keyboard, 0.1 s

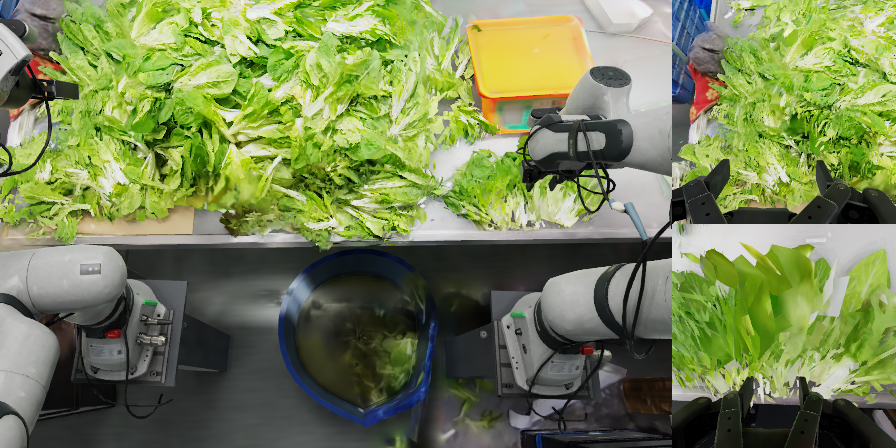R 477 1105 448, 0 98 -19, 100 0 3, 51. L -523 814 515, 3 89 45, 100 -1 -5, 89. Camera 1193, 0 95 31, 100 0 0

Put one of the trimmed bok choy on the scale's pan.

R> r1 x1
